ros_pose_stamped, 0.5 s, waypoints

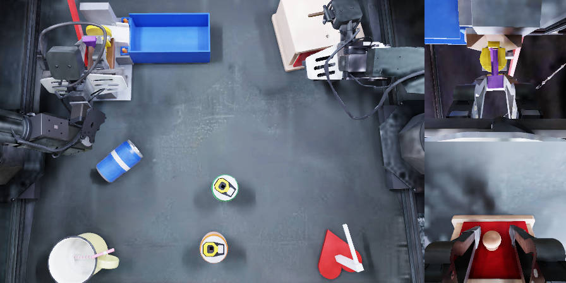R 189 -250 51, 41 7 -91, -18 98 0, 39. L 211 238 133, 98 2 -22, -2 100 0, 23. Camera -108 3 744, 18 0 -98, -2 -100 0
right_pose: {position: {x: 0.1885, y: -0.2498, z: 0.0505}, orientation: {x: -0.087, y: 0.973, z: 0.018, w: 0.212}}
right_gripper: {position: 0.0391}
left_pose: {position: {x: 0.2108, y: 0.2382, z: 0.1327}, orientation: {x: -0.007, y: 0.780, z: 0.006, w: 0.626}}
left_gripper: {position: 0.0231}

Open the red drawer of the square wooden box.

right_pose: {position: {x: 0.1907, y: -0.2516, z: 0.0493}, orientation: {x: -0.078, y: 0.974, z: 0.019, w: 0.211}}
right_gripper: {position: 0.0403}
left_pose: {position: {x: 0.2109, y: 0.2386, z: 0.1546}, orientation: {x: -0.004, y: 0.780, z: 0.003, w: 0.626}}
left_gripper: {position: 0.0000}
